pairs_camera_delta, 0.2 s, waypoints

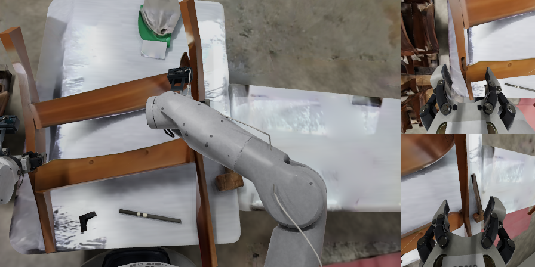R -18 -74 897, 19 -12 97, 98 -5 -20, 83. L -463 61 781, -18 -16 97, 98 -6 18, 80. Camera 1002, 18 -38 -91

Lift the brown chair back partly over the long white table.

R: position x=+0 y=+3 z=+6 rotation rx=+2.0 ry=+1.0 rz=-0.5 grip=-1 | L: position x=-8 y=-3 z=+6 rotation rx=+0.3 ry=-0.2 rz=-0.9 grip=+1
